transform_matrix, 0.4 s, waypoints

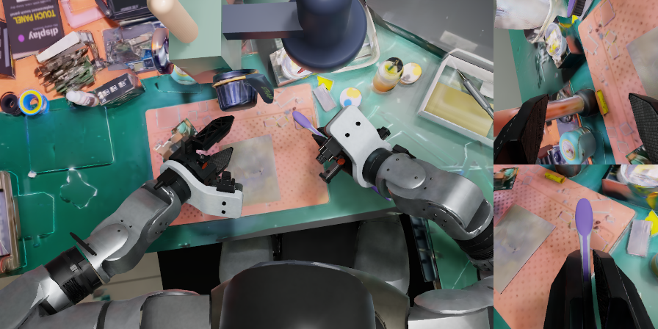R 219 -15 60, 43 66 -62, 72 -66 -21, 7. L 213 112 85, 61 -53 -59, -61 16 -78, 61. Camera 154 -12 865, 3 13 -99, 0 -99 -13
right matrix: 0.548 0.718 0.429 0.219 0.356 -0.665 0.657 -0.015 0.757 -0.207 -0.620 0.060; gripper: 0.007
left matrix: -0.505 -0.610 0.610 0.213 -0.834 0.162 -0.528 0.112 0.223 -0.775 -0.591 0.085; gripper: 0.061

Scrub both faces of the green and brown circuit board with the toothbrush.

right matrix: 0.473 0.777 0.414 0.212 0.487 -0.623 0.612 -0.030 0.734 -0.088 -0.673 0.061; gripper: 0.000
left matrix: -0.362 -0.713 0.600 0.210 -0.842 -0.025 -0.538 0.140 0.399 -0.700 -0.592 0.087; gripper: 0.062
